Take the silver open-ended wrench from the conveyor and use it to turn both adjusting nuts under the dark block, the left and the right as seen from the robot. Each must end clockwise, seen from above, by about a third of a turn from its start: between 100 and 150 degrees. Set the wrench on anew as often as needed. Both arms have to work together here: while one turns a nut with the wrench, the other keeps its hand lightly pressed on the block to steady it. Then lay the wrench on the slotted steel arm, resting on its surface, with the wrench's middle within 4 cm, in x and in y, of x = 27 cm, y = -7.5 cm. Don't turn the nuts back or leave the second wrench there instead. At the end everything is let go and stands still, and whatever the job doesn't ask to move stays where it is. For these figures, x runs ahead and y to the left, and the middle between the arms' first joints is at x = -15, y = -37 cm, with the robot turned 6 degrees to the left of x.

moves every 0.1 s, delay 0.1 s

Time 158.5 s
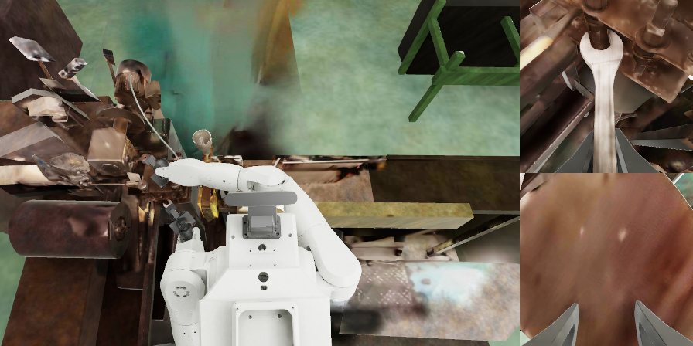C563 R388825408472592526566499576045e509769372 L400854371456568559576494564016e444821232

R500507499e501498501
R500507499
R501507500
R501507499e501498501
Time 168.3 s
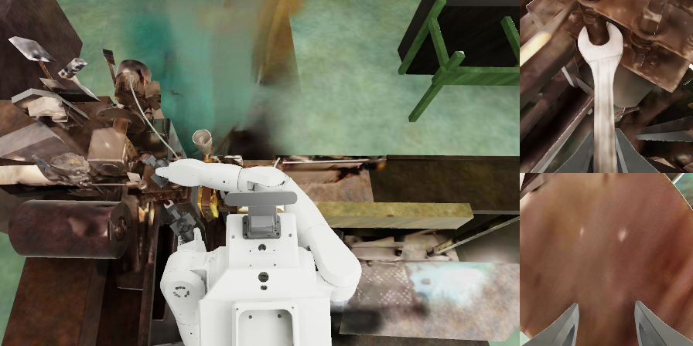C563 R388825408472592526566499575045e509770371 L400854369456569557578498562017e453821234

R501507499 L499501506e472501499
R501508499 L497500505
R501507499 L493499501
R501507499
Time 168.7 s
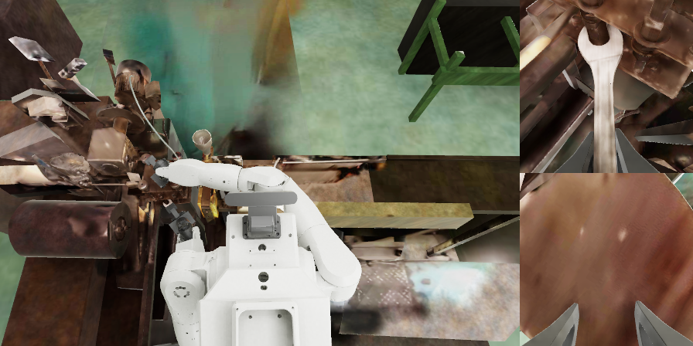C563 R388825408472592526566499575045e509770371 L399854370457570557578497562017e447822234

R501507499
R501507499
R501507499
R501507499
R501507499
R501507499
R501507499 L500500502498498500490
R501507499 L499500504496497500490
R501507499 L499498508496497499490
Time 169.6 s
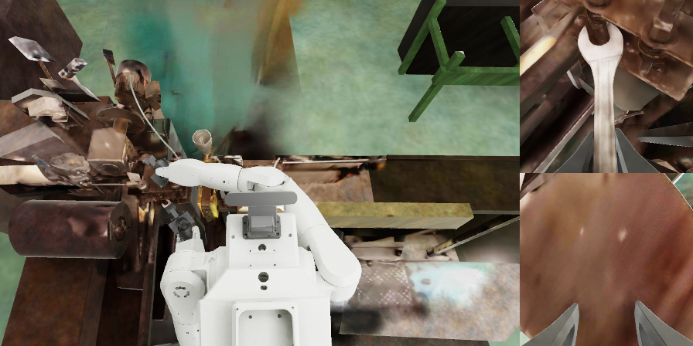C563 R388825408472592526566499575045e509770371 L398855370455570555577499564017e448822235

R501507499 L499498509496497499490e499508518
R501507499 L497498508497497499490e495507515
R501507499 L495499508498499500490
R501507499 L497499505
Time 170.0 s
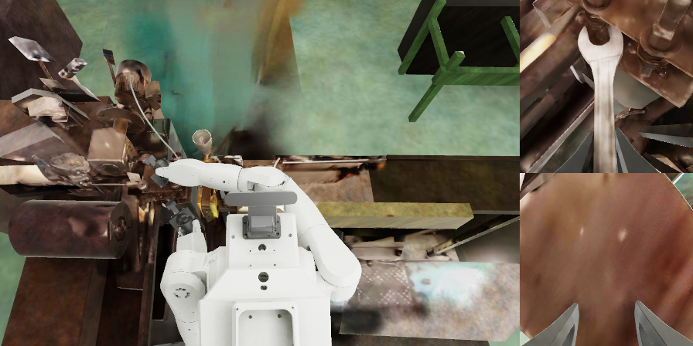C563 R388825408472592526566499575045e509770371 L398854374454574549574501567017e449825242

R501507499 L496500504499499500490
R501507499 L494500504
R501507499 L495499504
R501507499 L496499504500499500490
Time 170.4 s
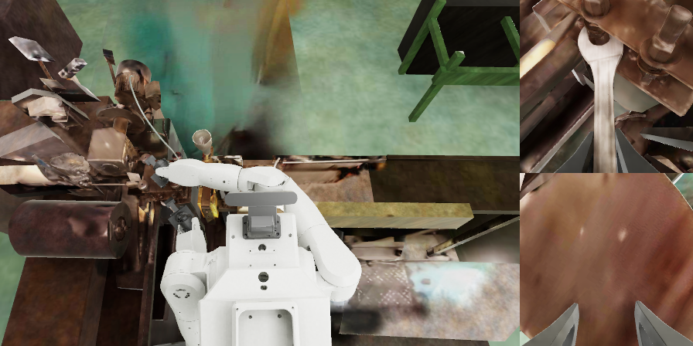C563 R388825408472592526566499575045e509770371 L397854375453574548573502568017e449826244

R501507499 L496500505
R501507499 L496500504
R501507499 L496499503
R501507499 L497499503
